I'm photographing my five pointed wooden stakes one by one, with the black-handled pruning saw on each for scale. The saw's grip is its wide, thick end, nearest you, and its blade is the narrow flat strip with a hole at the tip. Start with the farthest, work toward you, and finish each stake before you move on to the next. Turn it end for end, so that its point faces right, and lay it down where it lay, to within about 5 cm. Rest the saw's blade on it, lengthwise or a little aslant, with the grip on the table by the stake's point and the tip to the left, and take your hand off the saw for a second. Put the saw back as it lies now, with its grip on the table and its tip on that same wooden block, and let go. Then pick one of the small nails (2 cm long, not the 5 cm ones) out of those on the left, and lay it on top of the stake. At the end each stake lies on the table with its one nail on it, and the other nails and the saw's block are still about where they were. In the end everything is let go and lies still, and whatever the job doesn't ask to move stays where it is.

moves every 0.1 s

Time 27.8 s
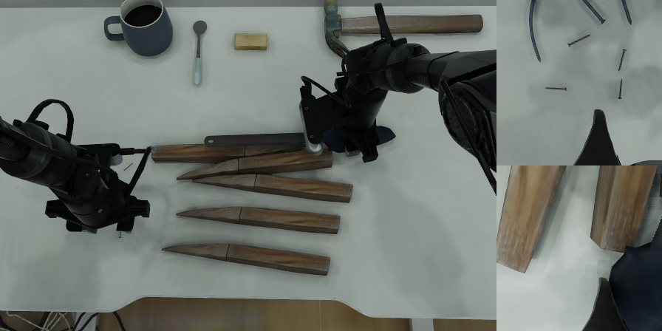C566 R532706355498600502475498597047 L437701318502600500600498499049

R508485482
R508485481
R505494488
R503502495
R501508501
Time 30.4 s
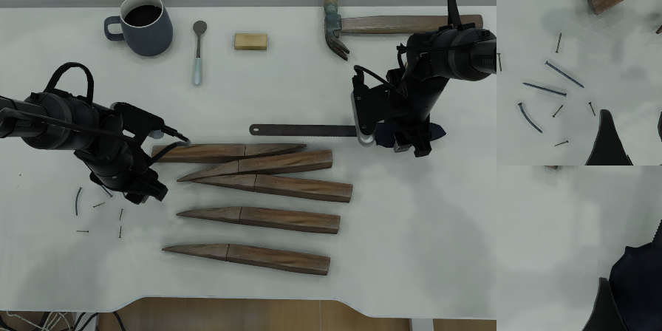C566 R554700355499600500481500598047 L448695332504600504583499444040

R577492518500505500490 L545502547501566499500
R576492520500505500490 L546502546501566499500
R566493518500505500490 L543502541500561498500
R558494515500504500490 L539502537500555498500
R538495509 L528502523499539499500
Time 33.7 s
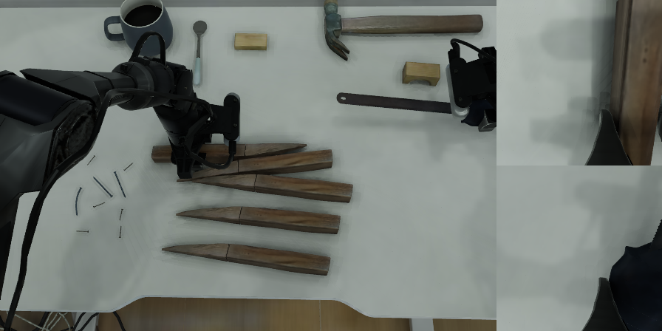C566 R586698362499600501488499599047 L469710351509600496498496400040

L501500503
L501500503
L501500503
L501500502
hold
hold
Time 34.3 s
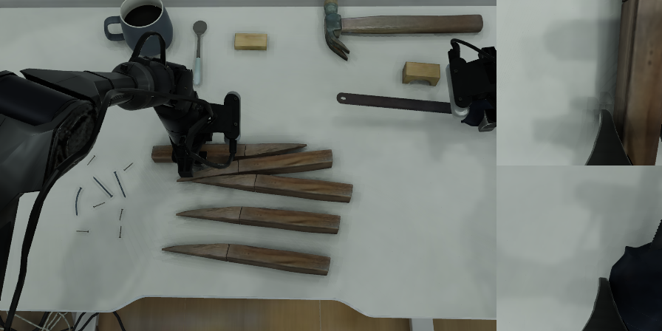C566 R586698362499600501488499599047 L469710351510600498498498400040

hold
hold
L499500500500500500461
L500500500500500500461
L500500500500500500474
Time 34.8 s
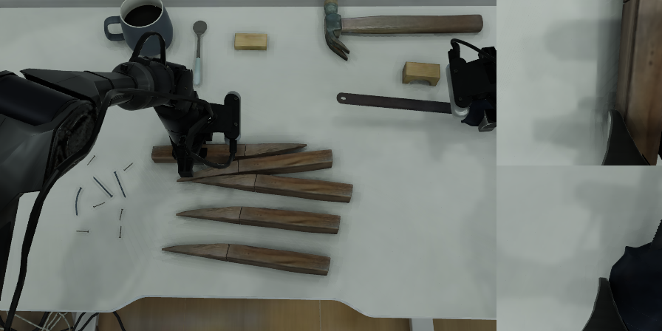C566 R587698362499600501488499599047 L469710352510600498498498400027

L499500500500500500474
L500500500500500500474
L500497500
L500494500
L501486502
L502477504
L512475518501503500490
L521476531502506500490
L529484543503509501490
L531496546503511502490
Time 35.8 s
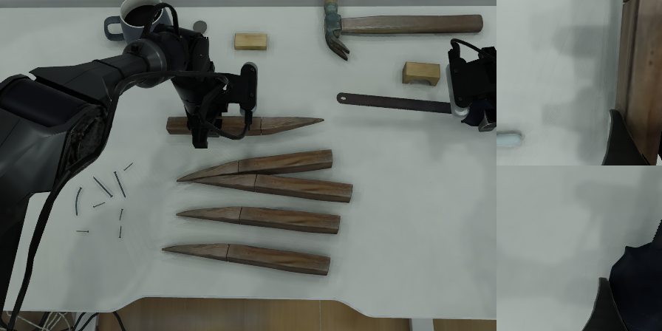C566 R587698362499600501488499599047 L478703363512599501492502400027

L523507535501510502490
L516512525500508502490
L506514512499505502490
L500513504499503502490
L498508501
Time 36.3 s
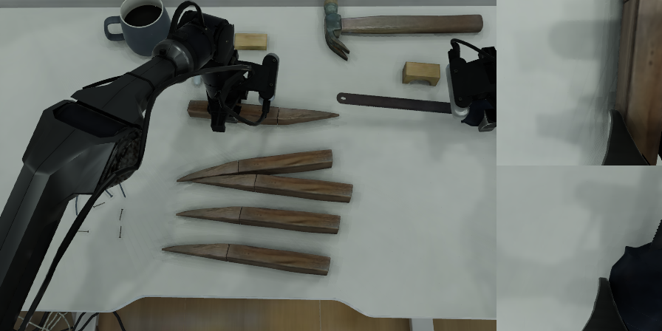C566 R587698362499600501488499599047 L484709371511599500485502401027

L498503501
L498499502
L498499502
L498499502
L498499501
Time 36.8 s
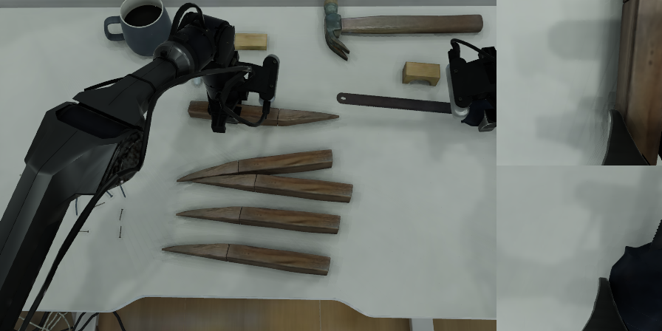C566 R586698362499600501488499599047 L484710371511599500484502401027

L497499501
L498499501
L498499500
hold
hold
hold
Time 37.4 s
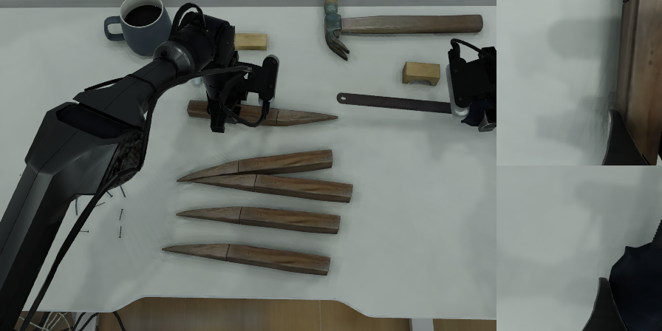C566 R586698362499600501488499599047 L483710371510599500484502401027

L499499500500500500523
L500499500500500500523
L500499500500500500519
hold
hold
